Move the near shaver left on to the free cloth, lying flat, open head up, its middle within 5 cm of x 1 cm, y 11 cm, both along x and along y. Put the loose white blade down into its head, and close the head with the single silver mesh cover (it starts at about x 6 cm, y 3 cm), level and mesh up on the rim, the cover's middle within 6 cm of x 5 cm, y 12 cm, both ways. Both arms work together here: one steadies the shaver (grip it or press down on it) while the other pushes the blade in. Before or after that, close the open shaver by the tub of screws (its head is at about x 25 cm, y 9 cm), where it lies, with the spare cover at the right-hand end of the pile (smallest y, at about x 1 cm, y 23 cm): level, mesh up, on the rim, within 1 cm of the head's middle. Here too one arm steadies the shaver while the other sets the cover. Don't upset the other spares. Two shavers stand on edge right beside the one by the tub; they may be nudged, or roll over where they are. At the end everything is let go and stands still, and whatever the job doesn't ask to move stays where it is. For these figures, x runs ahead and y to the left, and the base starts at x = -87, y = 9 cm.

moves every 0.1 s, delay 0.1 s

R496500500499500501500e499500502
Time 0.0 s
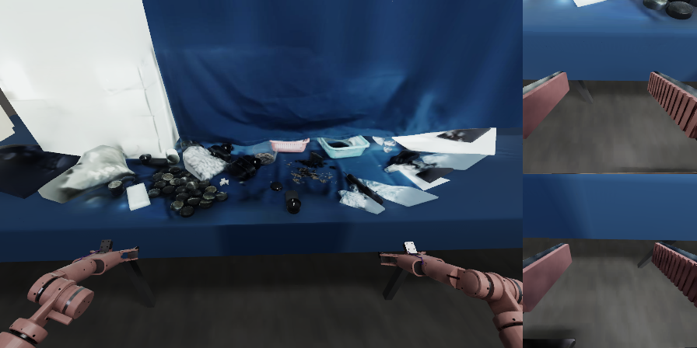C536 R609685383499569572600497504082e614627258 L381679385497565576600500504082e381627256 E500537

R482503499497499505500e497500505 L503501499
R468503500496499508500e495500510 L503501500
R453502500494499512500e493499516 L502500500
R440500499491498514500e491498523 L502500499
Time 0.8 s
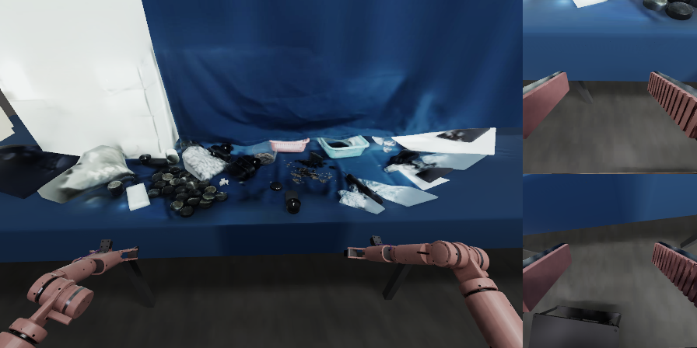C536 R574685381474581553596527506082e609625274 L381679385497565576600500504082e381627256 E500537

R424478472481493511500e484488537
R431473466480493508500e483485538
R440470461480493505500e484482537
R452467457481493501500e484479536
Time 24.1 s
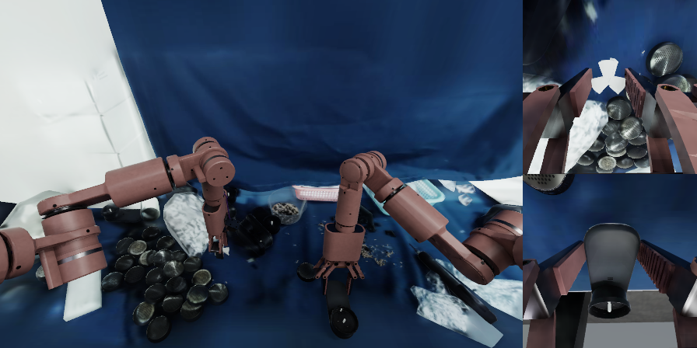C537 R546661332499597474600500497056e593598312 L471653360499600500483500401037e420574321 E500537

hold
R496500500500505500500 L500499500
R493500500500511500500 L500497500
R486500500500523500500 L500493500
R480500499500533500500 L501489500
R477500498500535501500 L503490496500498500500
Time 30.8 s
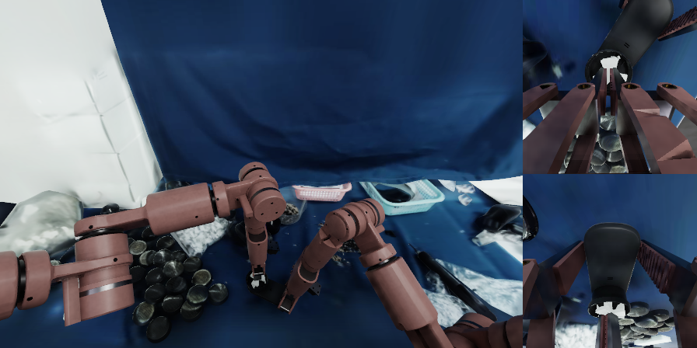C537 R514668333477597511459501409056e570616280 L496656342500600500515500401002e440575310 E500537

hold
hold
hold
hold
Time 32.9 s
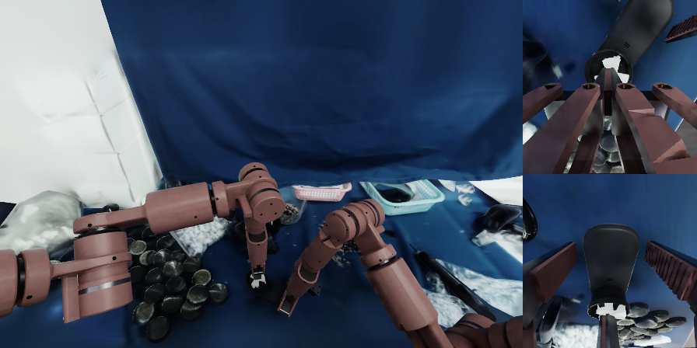C537 R514668333477597511459500409071e570616280 L496657342500600501515501401000e439574311 E500537

hold
R500496500 L500499500500500500506
R500491500 L500498500500500500506
R501483501500497500500 L500494500500500500509
R501477502500493499500 L500490500500500500509
R504481507502479496500 L496489499500501497515
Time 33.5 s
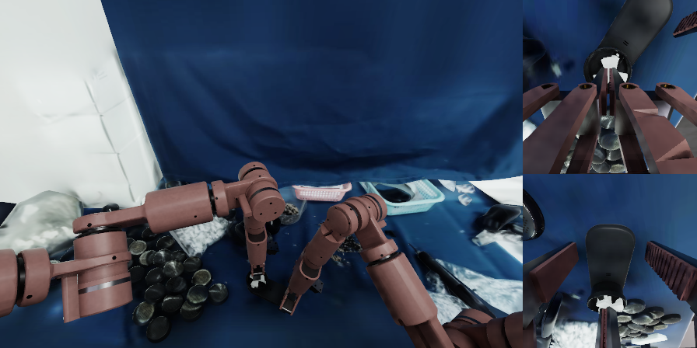C537 R514662332477597509464500407071e570614284 L495655342500600500515500401006e437576312 E500537

R508488509503466493500 L493490499500501495511
R512493512503458491500 L487496498500501492518
R512495513503454490500 L484499497501501489512
R512496513504454490500 L479504496501501488519
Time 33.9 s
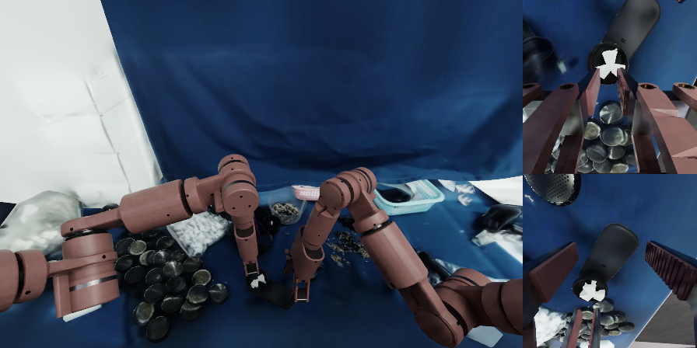C537 R517658335484599502517505402071e572607295 L493651341510600501513500401023e427582315 E500537

R512496513504454490500 L477505496501502487513
R512496513504455491500 L475505495501502486520
R511496513505456492500 L475505495501502485514
R511498513507456495500 L475506495501502485520e445535479
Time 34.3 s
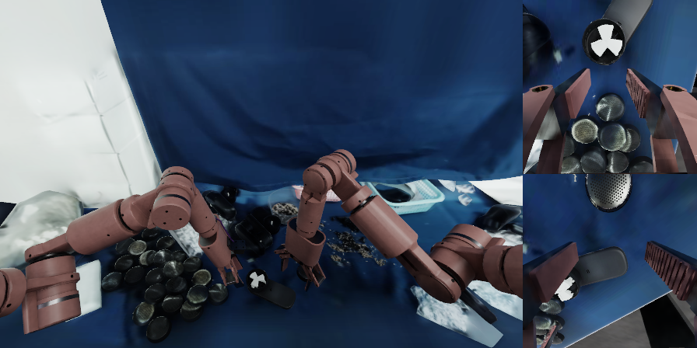C537 R521657340497600501578503437071e575598306 L484652339530595502510499400045e404598313 E500537

R511499513508457498500 L474506495501501485514e447532473
R512501513510456500500 L477506495501501486517
R512502513511454502500 L479507496501501489511
R513503512510454502500 L484507497500501492511
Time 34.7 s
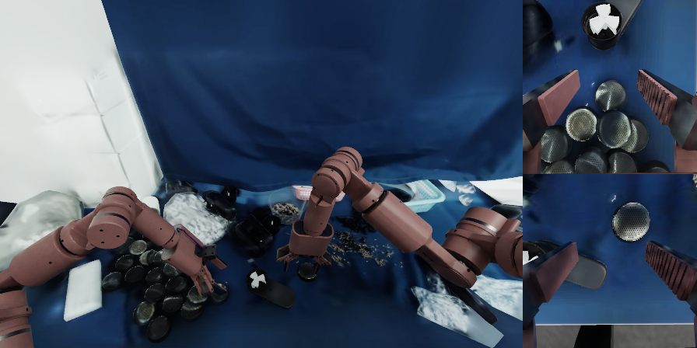C537 R525656346492599515599506511071e587597311 L473654337551586504507501400069e382610303 E500537

R513503512510454501500 L488508497500500494507
R513503512510456501505 L493510498500500496505
R512504511509459502505 L497511499
R509507508506473501500 L499509500
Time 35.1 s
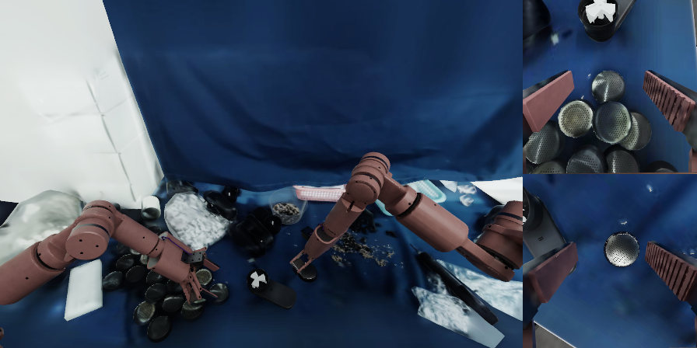C537 R529657351477595519569502572074e603597313 L470658337557582504506500400075e375613297 E500537

R507510505504486500500 L500507500
R503509501501494500500 L500505500
R502507500 L500503500
R500503500
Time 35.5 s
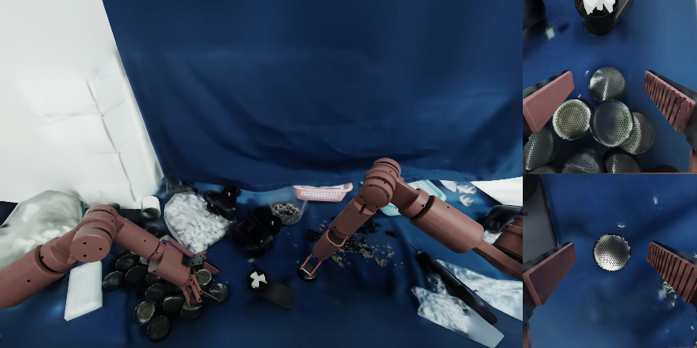C537 R531660352475595519559500580075e610597313 L470660337557582503506500400075e375614296 E500537

hold
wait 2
R501504500 L500503500
R501507500 L501506500
R501511499 L502510501
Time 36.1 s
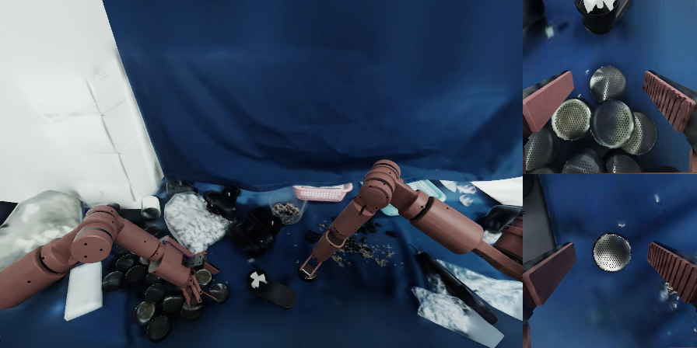C537 R531661352475595519560500580075e610598312 L470661337557582504506500400075e375614296 E500537

R500514499 L503514501
R500514499 L502513500
R501512499 L500511499
R501509499 L500508500
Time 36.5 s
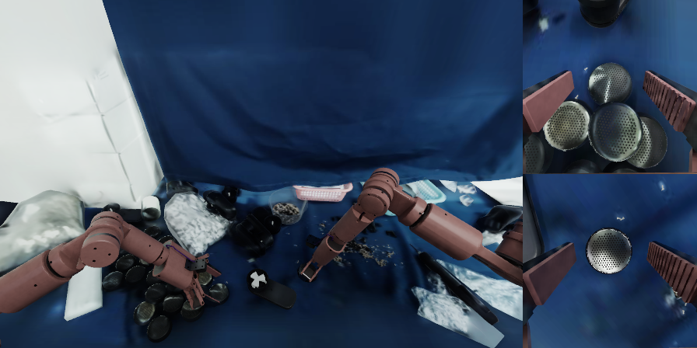C537 R532666352475595519560500580075e610600311 L471665337557582504506500400075e375615294 E500537

R500506500 L500505500
R500503500500500500495 L500502500500500500495
R500501500500500500495 L500501499500500500495
R500500500500500500495 L500500500500500500495
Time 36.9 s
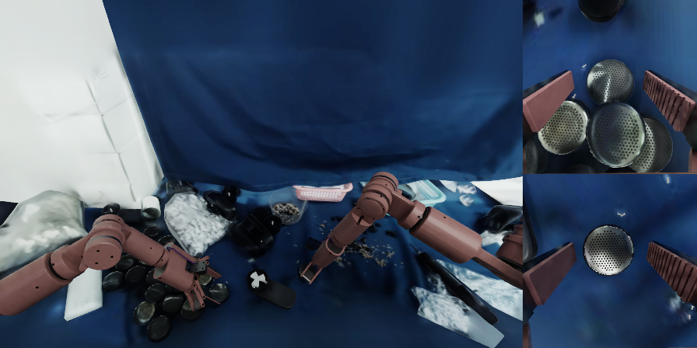C537 R532668352475595519560500580073e611601310 L471667337557582504506500400073e375615294 E500537

R500500500500500500490 L500500500500500500490
R500500500500500500490 L500500500500500500490
R500500500500500500490 L500500500500500500490
R500500500500500500490 L500500500500500500490
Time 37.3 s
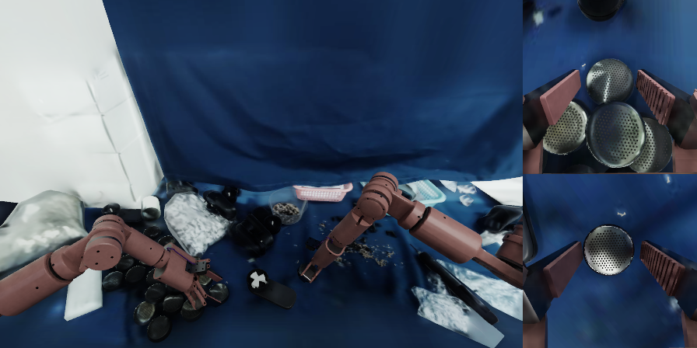C537 R532668352475595519560500580062e611601310 L471667337557582504506500400061e375616294 E500537

R500501500500500500490 L500500500500500500490
R500501500500500500490 L500500500500500500490
R500500499500500500490 L500501500500500500490
R500500500500500500495 L500501500500500500495
